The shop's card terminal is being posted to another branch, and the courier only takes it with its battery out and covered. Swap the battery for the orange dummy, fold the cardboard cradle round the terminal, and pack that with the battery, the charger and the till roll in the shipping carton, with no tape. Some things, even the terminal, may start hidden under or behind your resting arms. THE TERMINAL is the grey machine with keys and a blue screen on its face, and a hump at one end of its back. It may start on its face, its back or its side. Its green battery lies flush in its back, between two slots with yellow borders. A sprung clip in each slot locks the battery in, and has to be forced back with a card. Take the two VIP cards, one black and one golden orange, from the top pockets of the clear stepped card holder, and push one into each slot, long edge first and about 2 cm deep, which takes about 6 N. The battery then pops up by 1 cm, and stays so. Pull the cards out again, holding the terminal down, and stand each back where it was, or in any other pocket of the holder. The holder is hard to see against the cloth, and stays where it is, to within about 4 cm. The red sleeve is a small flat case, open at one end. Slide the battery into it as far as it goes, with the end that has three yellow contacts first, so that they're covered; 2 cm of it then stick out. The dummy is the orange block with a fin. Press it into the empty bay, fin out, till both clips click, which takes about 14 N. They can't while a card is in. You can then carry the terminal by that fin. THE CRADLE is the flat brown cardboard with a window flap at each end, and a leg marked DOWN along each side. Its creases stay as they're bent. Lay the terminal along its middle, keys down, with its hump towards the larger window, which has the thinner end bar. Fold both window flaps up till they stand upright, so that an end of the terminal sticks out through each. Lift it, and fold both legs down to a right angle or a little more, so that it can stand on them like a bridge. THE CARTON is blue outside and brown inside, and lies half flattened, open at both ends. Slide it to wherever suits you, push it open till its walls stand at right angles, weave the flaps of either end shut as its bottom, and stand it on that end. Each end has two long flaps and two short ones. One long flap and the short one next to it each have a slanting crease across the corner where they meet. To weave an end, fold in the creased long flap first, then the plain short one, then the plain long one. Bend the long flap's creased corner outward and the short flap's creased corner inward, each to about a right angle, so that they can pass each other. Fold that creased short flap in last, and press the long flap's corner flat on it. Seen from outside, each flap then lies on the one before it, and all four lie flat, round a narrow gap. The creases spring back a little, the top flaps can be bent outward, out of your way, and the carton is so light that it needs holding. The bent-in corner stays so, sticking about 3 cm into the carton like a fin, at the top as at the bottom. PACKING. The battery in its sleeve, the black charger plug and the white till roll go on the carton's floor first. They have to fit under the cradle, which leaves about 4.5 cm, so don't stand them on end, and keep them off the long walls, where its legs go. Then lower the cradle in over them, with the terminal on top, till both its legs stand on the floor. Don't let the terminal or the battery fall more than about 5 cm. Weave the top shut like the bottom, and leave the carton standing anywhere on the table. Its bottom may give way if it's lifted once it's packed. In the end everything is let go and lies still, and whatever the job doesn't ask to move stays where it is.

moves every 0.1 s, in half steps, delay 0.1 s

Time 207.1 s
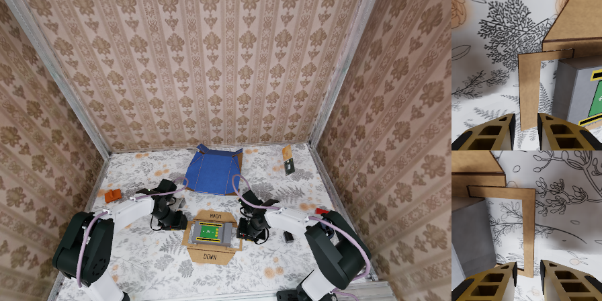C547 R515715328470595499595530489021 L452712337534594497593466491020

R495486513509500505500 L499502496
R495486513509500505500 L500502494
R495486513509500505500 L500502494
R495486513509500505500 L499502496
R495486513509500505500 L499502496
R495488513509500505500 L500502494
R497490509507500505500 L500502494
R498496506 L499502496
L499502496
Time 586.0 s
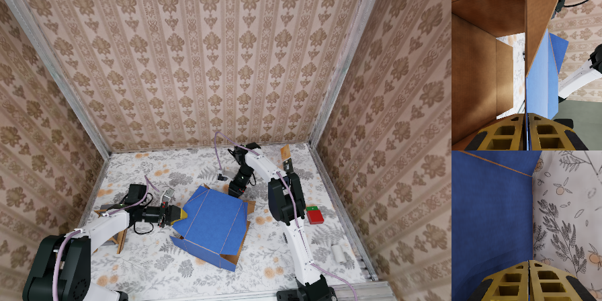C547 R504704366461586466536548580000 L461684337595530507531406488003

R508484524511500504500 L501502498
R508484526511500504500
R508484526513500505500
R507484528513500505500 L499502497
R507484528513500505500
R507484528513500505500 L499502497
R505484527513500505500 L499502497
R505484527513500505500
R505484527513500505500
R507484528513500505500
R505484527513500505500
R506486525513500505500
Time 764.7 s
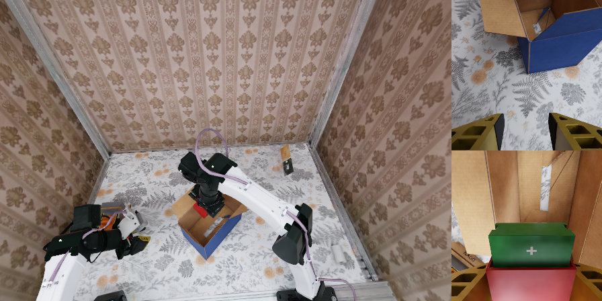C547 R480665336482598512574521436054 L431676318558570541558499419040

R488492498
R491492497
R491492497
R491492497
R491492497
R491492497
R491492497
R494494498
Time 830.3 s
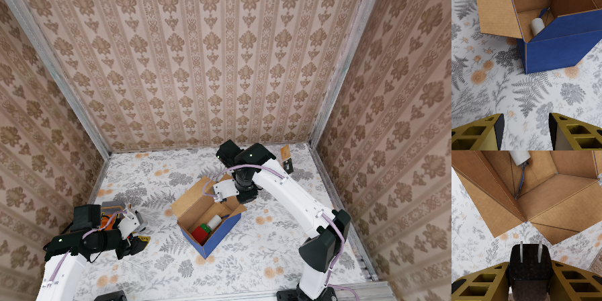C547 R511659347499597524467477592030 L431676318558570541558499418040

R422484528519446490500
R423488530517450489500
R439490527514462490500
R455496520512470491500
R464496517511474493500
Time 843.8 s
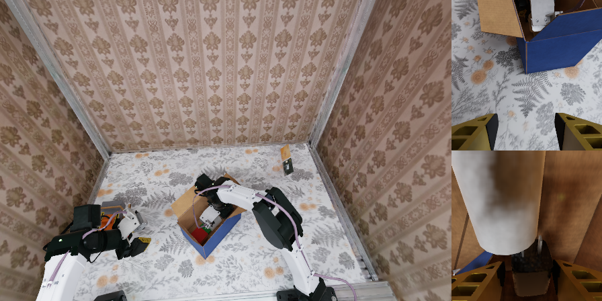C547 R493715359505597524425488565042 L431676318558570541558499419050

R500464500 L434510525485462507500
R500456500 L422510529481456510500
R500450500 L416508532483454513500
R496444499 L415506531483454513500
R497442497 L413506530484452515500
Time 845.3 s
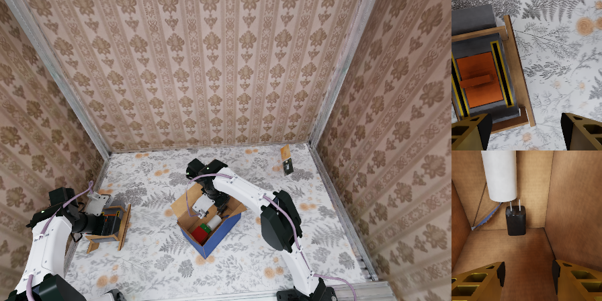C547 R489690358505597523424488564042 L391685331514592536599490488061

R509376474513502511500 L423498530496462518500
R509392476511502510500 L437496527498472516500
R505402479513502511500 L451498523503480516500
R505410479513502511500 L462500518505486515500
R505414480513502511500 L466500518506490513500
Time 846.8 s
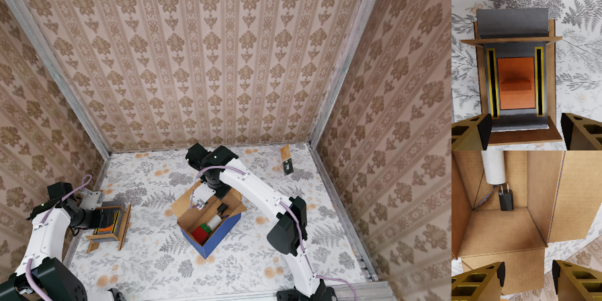C547 R489668357497595530426477563042 L382687335502594533600496505061

R503446484510504508500 L481508506502494507500
R505446485510502508500 L481508506502494507500
R505446485510502508500 L481508506502494507500
R505446487510502508500 L483506505502494507500
R505446487510502508500 L486504504500496506500
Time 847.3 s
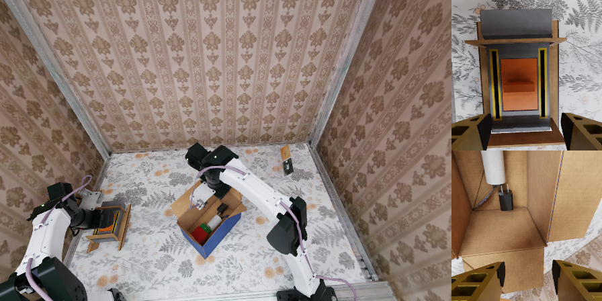C547 R489668357497595530426477563042 L381688335501594534600497506061

R505446487510502508500 L490502503
R505446487510502508500 L495500502
R505446487510502508500 L496500501
R504452489510502508500
R504460489509502505500
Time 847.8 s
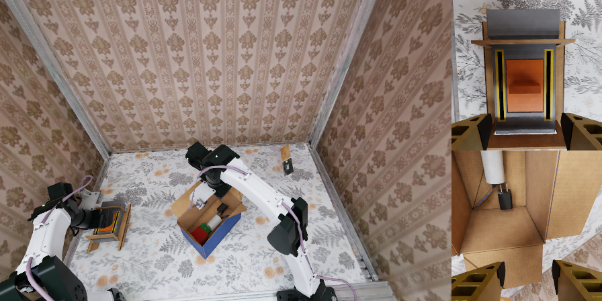C547 R489666357496595531426476563042 L380689335499594534600499507061

R503466491509502505500
R503468491507502505500
R503468491507502505500
R503468491507504505500
R503468491507504505500
R503468492507502505500
R503468492507502505500
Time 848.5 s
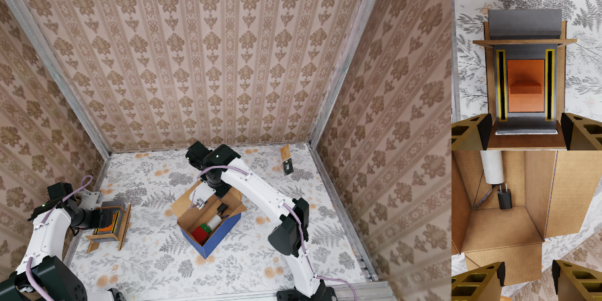C547 R489665356495595532427475563042 L379689335498594534600499508061

R503468492507502505500
R503468492507502505500
R503468492507502505500
R503468492507502505500
R505470493508502503500
R504476495506502502500
R504488499
R503498503
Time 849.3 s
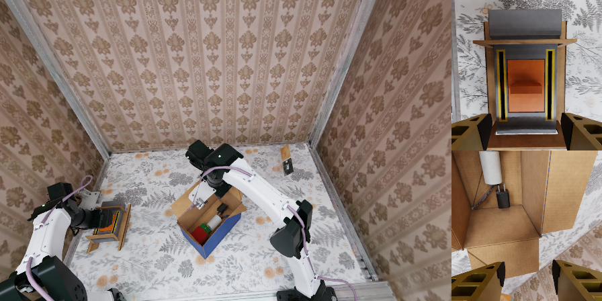C547 R489661355493594534427472563042 L379689335498594534600499508061

R503502503
R503502503
R502502505
R502502505
R502502505
R502502505
R502502505
R502502505
R501502503
hold
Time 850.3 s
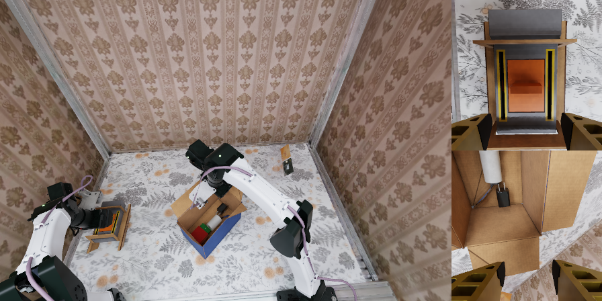C547 R489661355493594534428472563042 L379689335498594534600499508061

R510500497499506504500 L499506508
R518498492497512509500 L499512515
R536498481491520518500 L500518519
R545500476488528528500 L501522522
R547504476485534537500 L502522520
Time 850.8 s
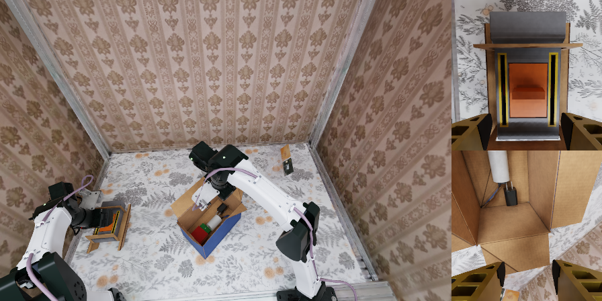C547 R494660351494594533431472567042 L378690337498594533600499508061

R539508480485536543500 L506526519
R530514481484536545500 L508528513
R524518481484536545500 L508532507
R522520480483534547500 L508532503
R522520480483534547500 L508532503
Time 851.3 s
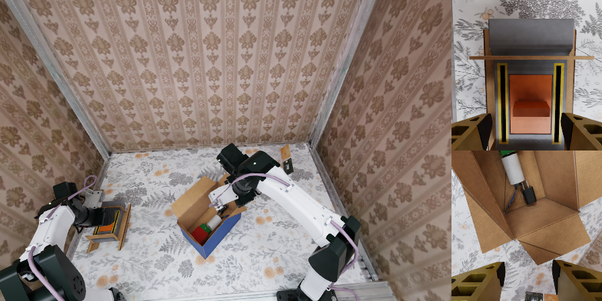C547 R508660345484595528456468584042 L378694340497594534600499509061

R524518481483534547500 L508532503
R522518480483534547500 L508532501
R522520480483534547500 L508532501
R522522480483534547500 L508530501
R524522481484532550500 L508522503
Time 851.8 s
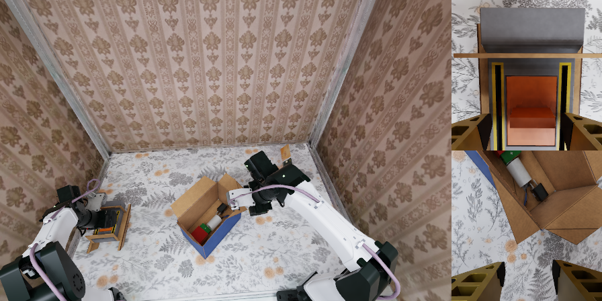C547 R519663338470592526485469594042 L378699340497594534600499509061

R524520481484532550500 L508514501
R524520481485530548500 L510510501
R521520482485530548500 L511510500
R522524480485530548500 L511510498
R524526479485528548500 L511510498
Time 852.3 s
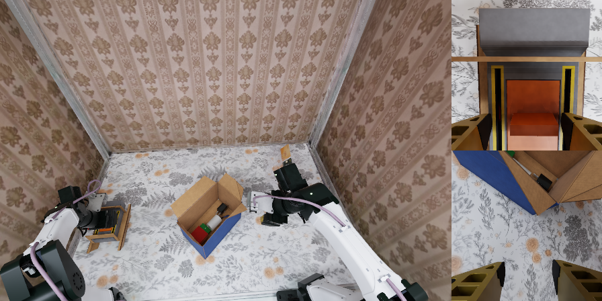C547 R530668332457586527516478596042 L377700340497594535600500509061

R521524482488526547500 L512510496
R514520486489520543500 L512510496
R506516489493514538500 L512510496
R495510496496506530500 L512510496
R494510498497504527500 L512510496
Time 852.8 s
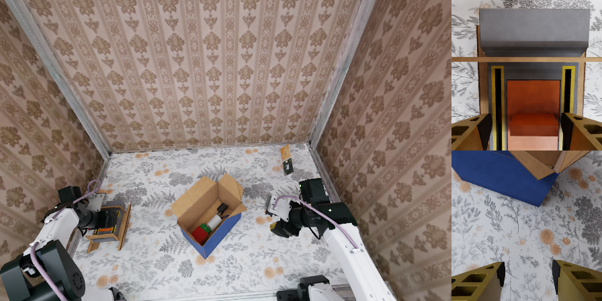C547 R538672327448580531539490591042 L377700340497594535600500509061

R494510500498504525500 L510508497
R498514499498504525500 L504504499
R496512499498504523500
R496510501499502521500
R494510500500500519500
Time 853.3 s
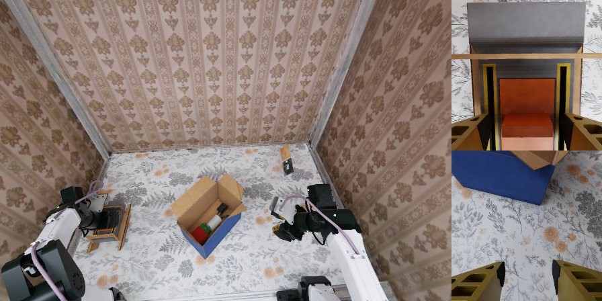C547 R541674326444576533546495589042 L379701340498594534600499508061

R496512501500500519500
R494512500500498519500
R491510501500496517500
R489506502502494513500
R487504502502494511500
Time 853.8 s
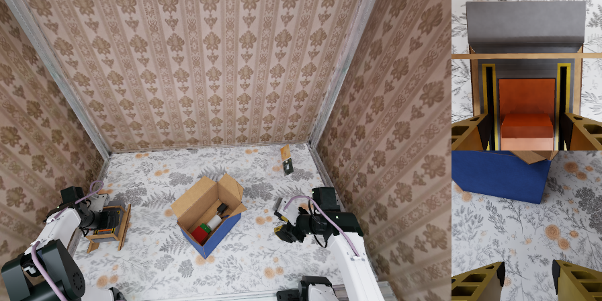C547 R542675325443575534550499587042 L379701340498594534600499508061

R487506502502494511500
R487506502502494511500
R487506502502494511500
R488506504502494511500
R488506504502494511500
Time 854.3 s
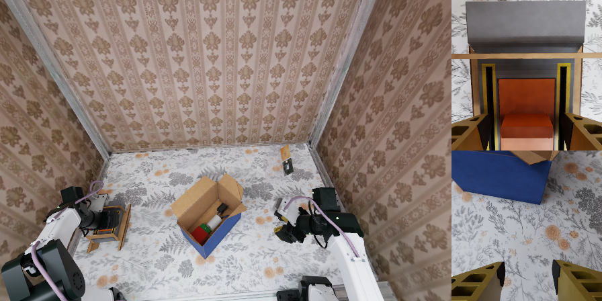C547 R542675325443574534550499587042 L379701340498594534600499508061

R488506504502494511500
R488506504502494511500
R488506504502494511500
R490504505502494511500
R492500506504494508500
R494500504502496505500
R496502505
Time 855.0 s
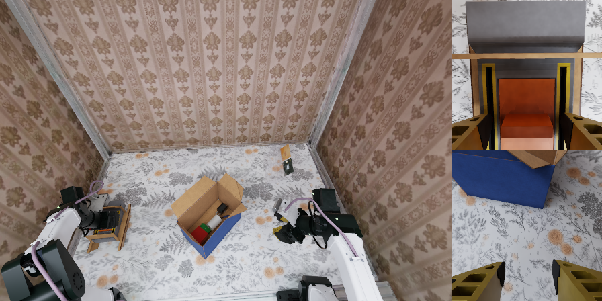C547 R541676325439572534548500588042 L379701340498594534600499508061

R497502503
R497502503
R497504501
R499504502
R499504502
R497504501
R497504501
R497504501
R497504501
R497504501 L500500500500500500460
L500500500500500500460
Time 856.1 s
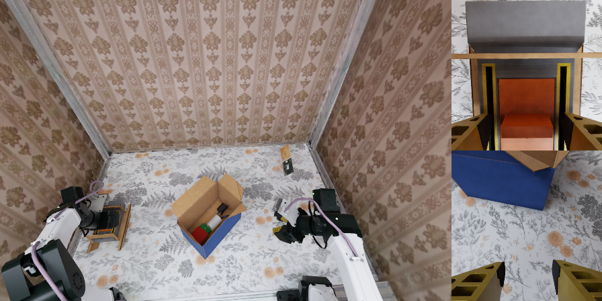C547 R541676325438571534548500588042 L379701340498594534600499508052

L500500500500500500460
L500500500501500498465
L500500500501500498465
L500500500501500498465
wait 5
L502498501
L502496501
L502494501
L502494501
L502494501
L502494501
L502494501
L502494501
L502494501
L502494501
L502494501
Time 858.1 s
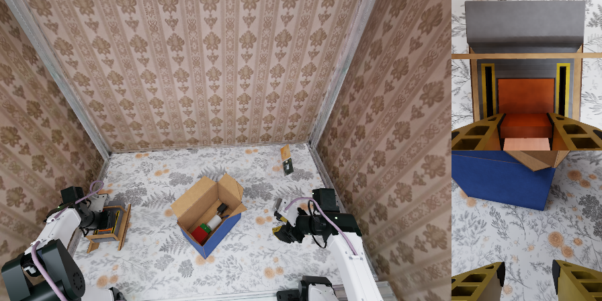C547 R541676325438571533548500588042 L379701340498594534600499508036

L500496500
L499496502
L497496501
L497496501
L497496503
L497496503
L497496503
L497496503
L497496503
L497496503
L497496503
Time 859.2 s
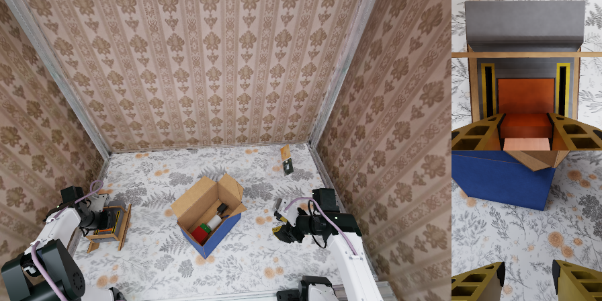C547 R541676325438571533548500588042 L379701340499594533600498508036

L497498503
L497498501
L497498501
L497498501
L497498501
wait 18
L498498499
L499498497
L499500496
L500498494
L501498492
L501500490
L504500489
L505504487
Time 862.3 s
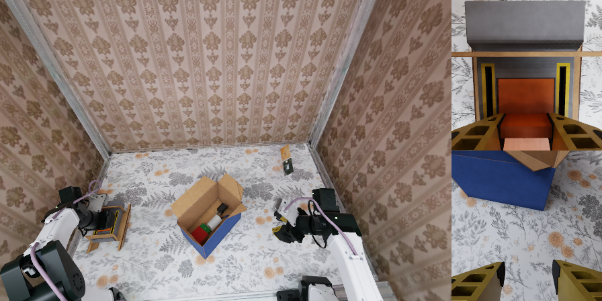C547 R541676325438571533548500588042 L378700339498594534600499508036

L508506484
L508506484
L508506484
L508506484
L509508482
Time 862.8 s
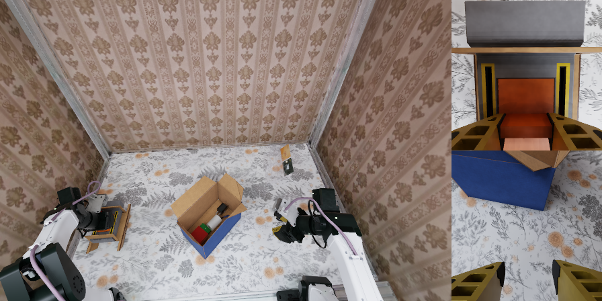C547 R541676325438571533548500588042 L378700339498594535600500508036

L509508480
L509508482
L510508482
L510508482
L511508481
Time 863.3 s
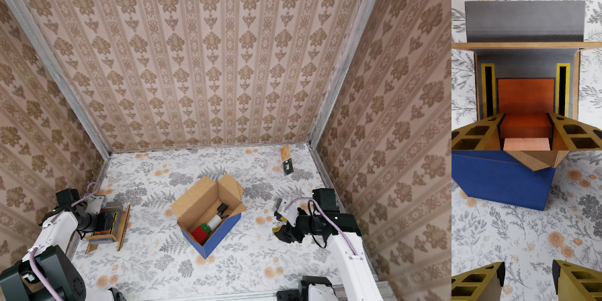C547 R541676325438571533548500588042 L378699337497594535600500508036

L510508482
L512510485
L512510485
L513510488
L513510488
L513510488
L513510488
L511510487
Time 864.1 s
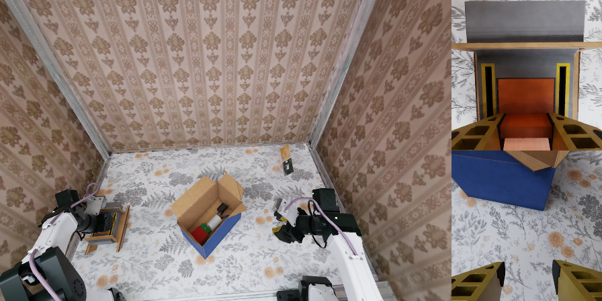C547 R541676325438571533548500588042 L378699337497594535600500508036

L510506491
L506502494
L506502496
L506502496
L506502496
L506502496
L506502496
L506502496
L506502496
L504502495
L504502495
L504502495
L504502495
L504502495
L504504495
L503502497
L501502496
hold
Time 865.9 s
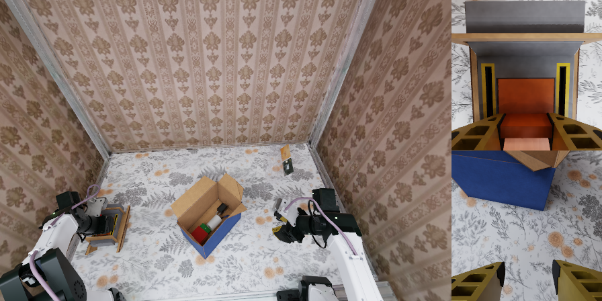C547 R541676325438571533548500588042 L379700335498594534600499508036

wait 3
L501502496
L501502496
L499502496
L500502494
L500502494
L499500491
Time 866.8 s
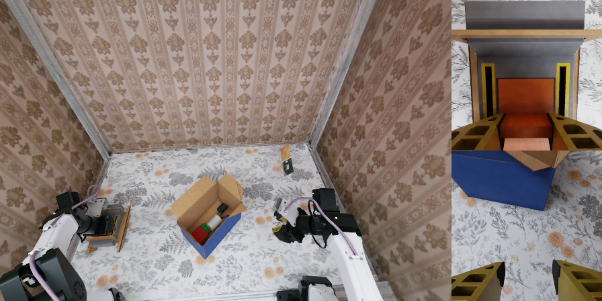C547 R541676325438571533548500588042 L379700335499594534600499508036

L498500493
L498500493
L498502493
L498502493
L498502493
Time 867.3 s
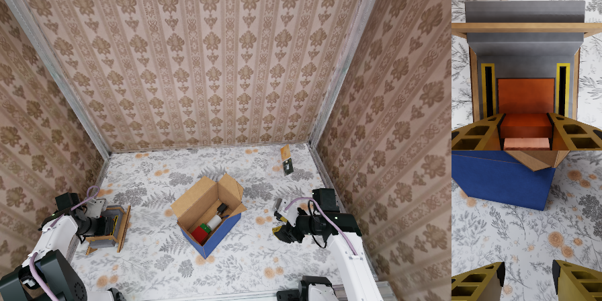C547 R541676325438571533548500588042 L379700334499594534600498508036

L499500496
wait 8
L498498499
hold
L499496502
L499494502
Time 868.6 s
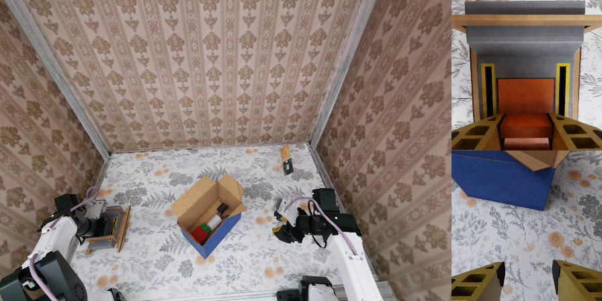C547 R541676325438571533548500588042 L379701333499594534600498508036

L499492502
L499492504
L498490506
L498488506
L497488508
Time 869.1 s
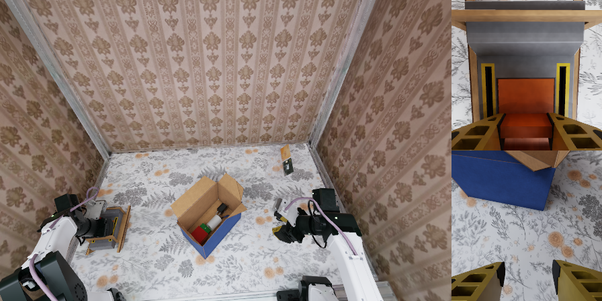C547 R541676325438571533548500588042 L380701332499594533600498508036

L497486508
L495484509
L495480509
L494472511
L494464511
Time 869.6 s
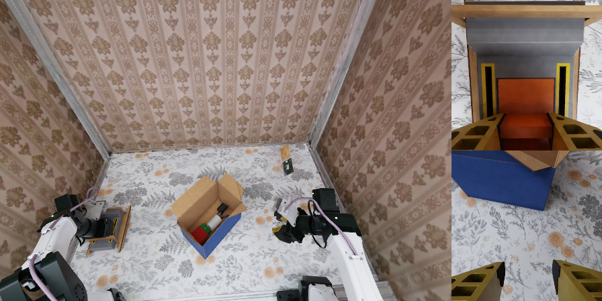C547 R541676325438571533548500588042 L380701332500595532600497508036

L493442513505500504490
L493422514505500504490
L515390516505504504490
L541370515505510504490
L571364508501516503490
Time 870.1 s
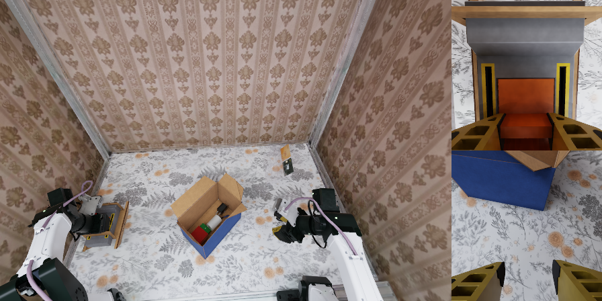C547 R541676325438571533548500588042 L380689333499594534600498507036

L591372501498520499490
L599386495494520498490
L603396492492520499490
L607402491491522501490
L606406493493524502490
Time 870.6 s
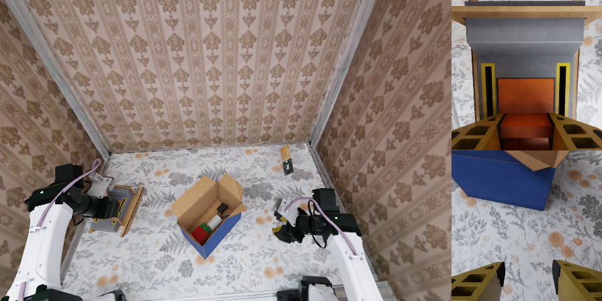C547 R541676325438571533548500588042 L400664336507593537599499486036

L608416496493524502490
L606430502492524504490
L594448506494520504490
L582460508499514504490
L571466510503510503490
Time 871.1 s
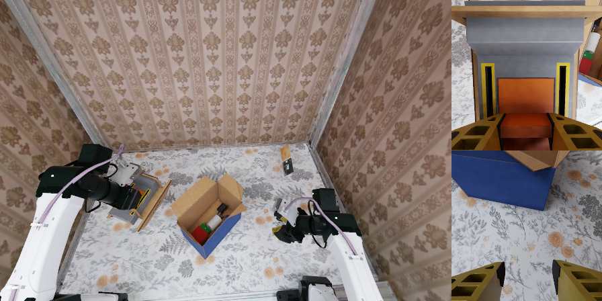C547 R541676325438571533548500588042 L425647336517592535592498461036

L548476513503504503490
L552476521506504502490
L560476523508506503490
L578472526510510501490
L561478526508506501490
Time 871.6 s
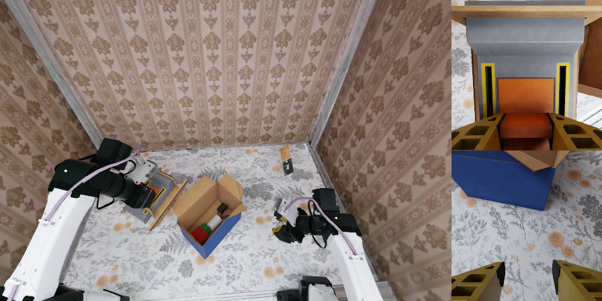C547 R541676325438571533548500588042 L438642335522592534587498450036

L562482528509504499490
L568486529509504499490
L585484530511506498490
L572486530511504498490
L570490536509502499490
